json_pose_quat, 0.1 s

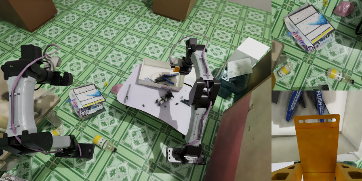R 505 -318 144, 27 2 -96, 96 -12 27, 35. L 274 351 310, 45 -2 -89, -2 -100 1, 94. Camera -127 -47 896, 52 3 -85, 5 -100 -1
{"right": {"position": [0.505, -0.318, 0.144], "rotation": [0.085, 0.739, 0.660, 0.109], "gripper": 0.035}, "left": {"position": [0.274, 0.351, 0.310], "rotation": [0.007, 0.973, -0.006, 0.232], "gripper": 0.094}}

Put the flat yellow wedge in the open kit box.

{"right": {"position": [0.536, -0.289, 0.122], "rotation": [0.102, 0.756, 0.633, 0.136], "gripper": 0.000}}
